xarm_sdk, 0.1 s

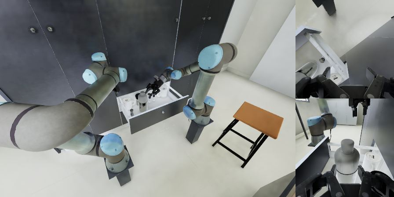R 343 -28 183, -15 85 -50, 98 18 0, 57. L 371 279 272, 12 -7 -99, 62 79 2, 88. Camera -400 377 821, 68 -37 -63, -48 -88 0
right.set_servo_cartesian([342.8, -28.1, 183.0, -180.0, -60.3, 100.1])
right.set_gripper_position(556)
left.set_servo_cartesian([371.4, 279.0, 272.3, 179.1, 8.1, 141.8])
left.set_gripper_position(850)

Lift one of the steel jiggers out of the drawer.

right.set_servo_cartesian([342.7, -28.1, 183.0, -179.9, -60.3, 100.0])
right.set_gripper_position(559)
left.set_servo_cartesian([371.1, 240.0, 238.1, 178.4, 5.3, 131.3])
